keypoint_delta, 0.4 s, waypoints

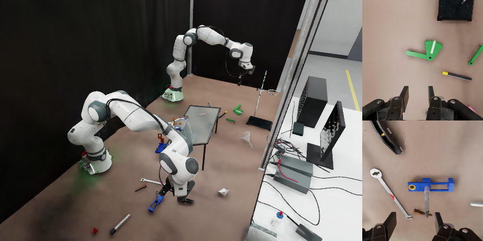R -90 971 685, -40 87 30, -55 3 -83, 62. L 529 839 1695, -4 100 4, -45 1 -89, 34. Camera 1122, 0 60 80, 100 0 0

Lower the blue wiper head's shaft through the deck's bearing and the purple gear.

R489514492489503491498498496 L500500500502500504498500496
